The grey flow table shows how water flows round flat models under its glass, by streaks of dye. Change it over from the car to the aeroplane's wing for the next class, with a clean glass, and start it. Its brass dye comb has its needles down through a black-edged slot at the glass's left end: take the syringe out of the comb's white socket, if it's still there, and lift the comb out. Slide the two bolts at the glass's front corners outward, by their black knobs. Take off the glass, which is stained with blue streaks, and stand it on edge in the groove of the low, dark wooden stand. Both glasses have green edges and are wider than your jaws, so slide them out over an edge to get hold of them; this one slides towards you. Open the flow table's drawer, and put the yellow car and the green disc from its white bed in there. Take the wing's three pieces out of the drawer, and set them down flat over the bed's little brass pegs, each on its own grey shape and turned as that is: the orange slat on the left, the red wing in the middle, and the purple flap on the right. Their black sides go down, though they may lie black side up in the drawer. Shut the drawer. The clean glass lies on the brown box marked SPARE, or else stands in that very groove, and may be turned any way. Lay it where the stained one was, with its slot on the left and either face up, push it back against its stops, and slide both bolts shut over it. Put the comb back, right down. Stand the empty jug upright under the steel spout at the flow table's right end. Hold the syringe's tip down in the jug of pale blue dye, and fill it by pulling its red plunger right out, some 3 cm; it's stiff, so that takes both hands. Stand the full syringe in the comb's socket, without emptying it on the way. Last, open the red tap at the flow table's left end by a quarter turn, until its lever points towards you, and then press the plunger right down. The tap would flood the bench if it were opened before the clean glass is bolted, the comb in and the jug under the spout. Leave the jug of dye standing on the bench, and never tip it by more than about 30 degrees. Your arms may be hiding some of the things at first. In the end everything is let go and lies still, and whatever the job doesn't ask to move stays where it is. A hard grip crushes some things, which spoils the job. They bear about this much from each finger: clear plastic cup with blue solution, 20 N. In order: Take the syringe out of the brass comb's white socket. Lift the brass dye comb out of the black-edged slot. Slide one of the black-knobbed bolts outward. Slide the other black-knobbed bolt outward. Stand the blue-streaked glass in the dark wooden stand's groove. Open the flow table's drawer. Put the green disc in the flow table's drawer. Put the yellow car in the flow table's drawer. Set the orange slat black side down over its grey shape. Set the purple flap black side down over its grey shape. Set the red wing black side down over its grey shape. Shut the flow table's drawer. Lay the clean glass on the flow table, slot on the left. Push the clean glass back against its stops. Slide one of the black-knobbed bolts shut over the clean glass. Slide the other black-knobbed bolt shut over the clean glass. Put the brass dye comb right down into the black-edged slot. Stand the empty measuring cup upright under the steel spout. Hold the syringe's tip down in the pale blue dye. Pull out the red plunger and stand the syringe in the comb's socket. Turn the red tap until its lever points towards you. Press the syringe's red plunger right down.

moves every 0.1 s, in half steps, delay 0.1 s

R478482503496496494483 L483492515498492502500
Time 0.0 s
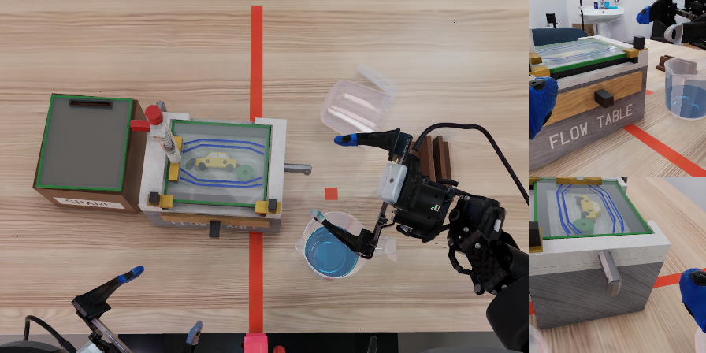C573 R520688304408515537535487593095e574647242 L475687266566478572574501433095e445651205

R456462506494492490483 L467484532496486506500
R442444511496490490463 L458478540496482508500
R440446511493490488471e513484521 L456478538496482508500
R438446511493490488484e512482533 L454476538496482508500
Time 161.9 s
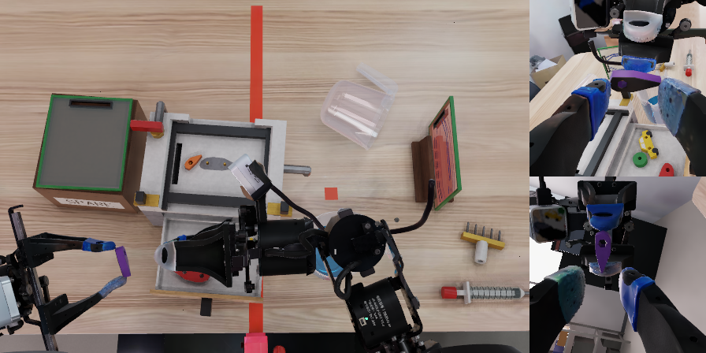C573 R473654272400501494499595530022e545660225 L467654270596495526526529408031e406610234

hold
R492498504
R486496509
R480494507
R480494501
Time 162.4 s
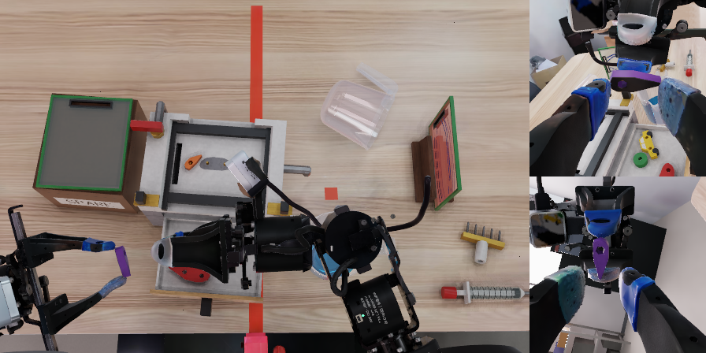C573 R472653273400502494500596529022e544660226 L467654270596494526526529408031e406610234

R484496499
R486498499
R484500499
R482498497
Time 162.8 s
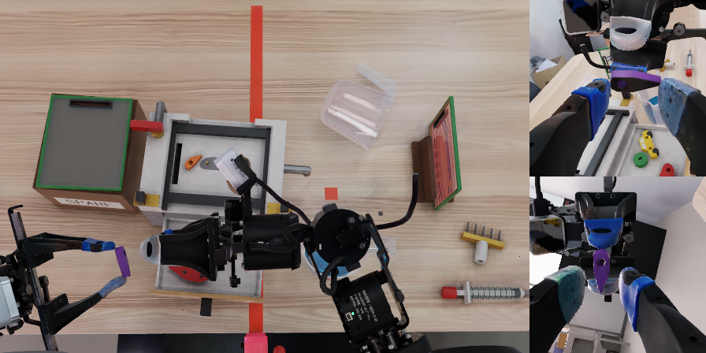C573 R469653273400501494500596530022e542660227 L467654270596494526526529408031e406610234

R482498497
R488498497
R494498498500500502492
R498498498502500502492
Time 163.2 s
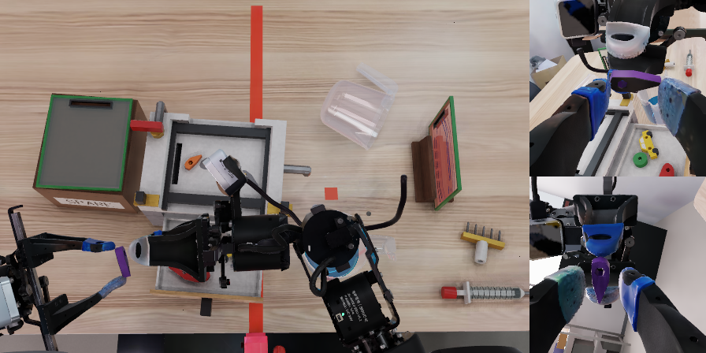C573 R467653273400501494499596529021e541661227 L467654270596494526526529408031e406610234

R498498498500500500487e508500504
R498498498500498500490
R500502496500498500492
R500500498502500500495
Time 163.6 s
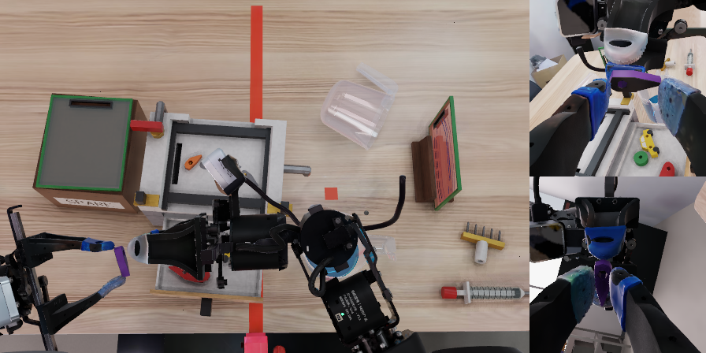C573 R466653273400501494499595530010e541661228 L467654271596495526527529408031e406610234

R500500498500500500495
hold
hold
hold
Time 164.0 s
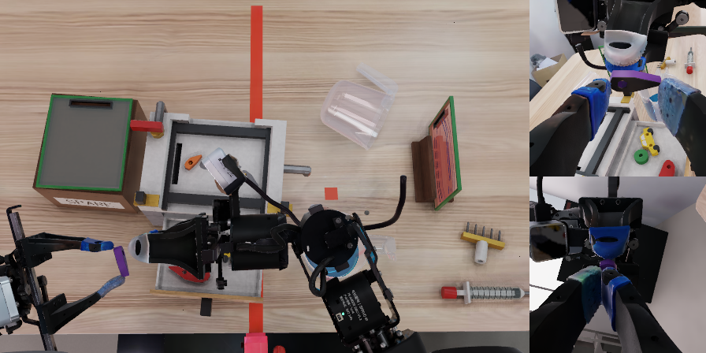C573 R466652273400500494498595530000e541661228 L466654271596495526526529408031e406610234

hold
R500502500500500500524
R500502500500500500524
R500498498500498500515
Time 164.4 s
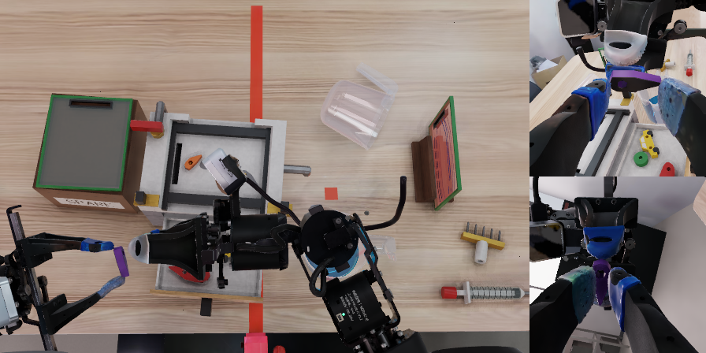C573 R466653273400501495500595530016e542661228 L467654270596494526526529408031e406610234

hold
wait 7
R496500498
R492500494
R490500492
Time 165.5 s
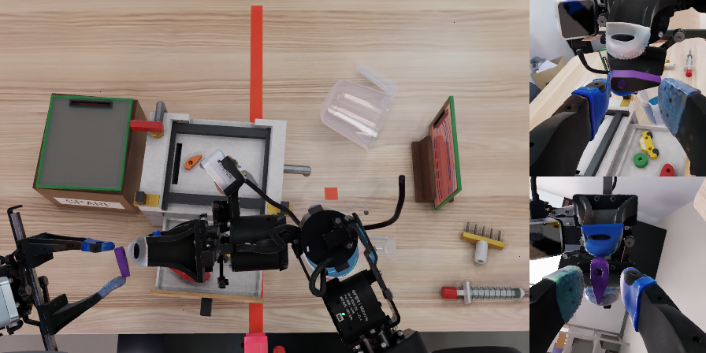C573 R466653273400501494499595530024e542661228 L467654270596494526526529408031e406610234

R490498492
R492500494
R496500496
hold
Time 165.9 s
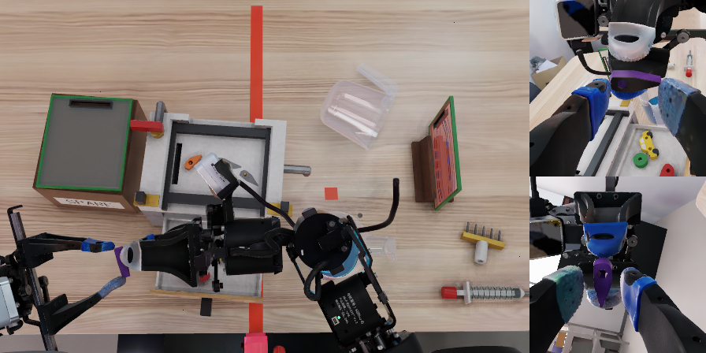C573 R465653272400501493499595530024e541661227 L467654270596494526526529408031e406610234

hold
R496500500
R496500498
R496500498498502502492
R498502500498502500492
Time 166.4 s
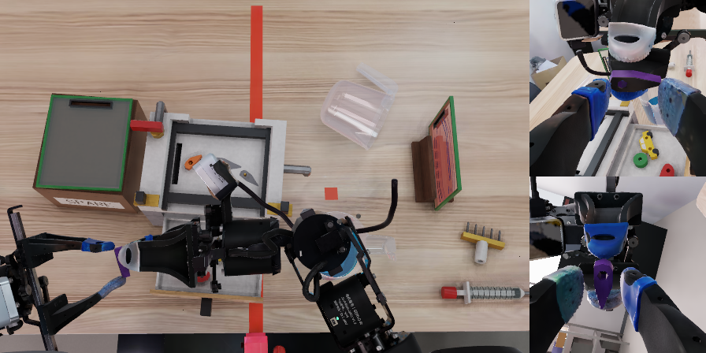C573 R464653272400501493499595530022e541661227 L467654270596494526526529408031e406610234

R498502500500500500487
R500500500502500500489
R500498500500500500491
R500500500500500500492
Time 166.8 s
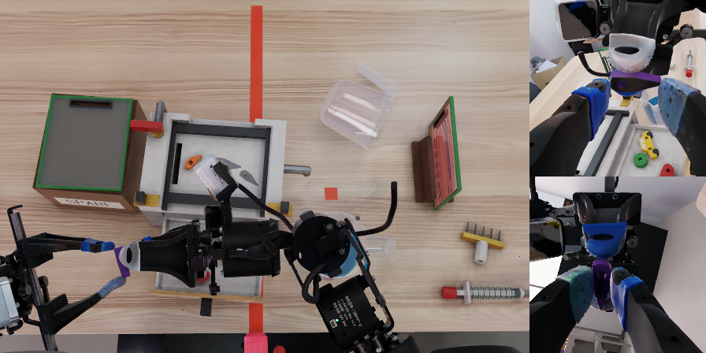C573 R464653272400501494499596530011e541660227 L467654270596494526526529408031e406610234

R500500500500500500495
R500500500500500500495
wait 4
L500500500500500500514
L500500500500500500510
L500500500500500500507
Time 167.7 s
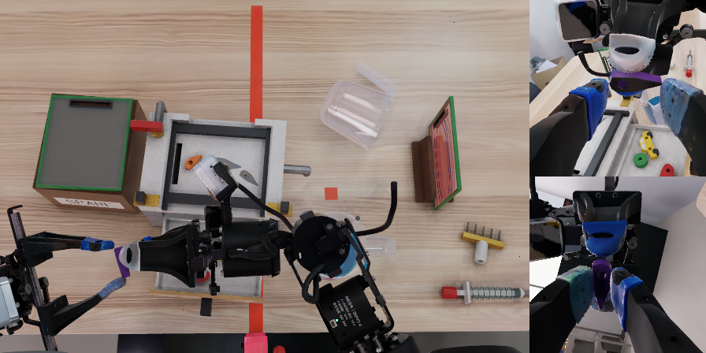C573 R464653272400501494499596530011e541660227 L467654270596494526526529408037e406610234

hold
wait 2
L484500495
L468502492
R506508508506498492490 L461504490
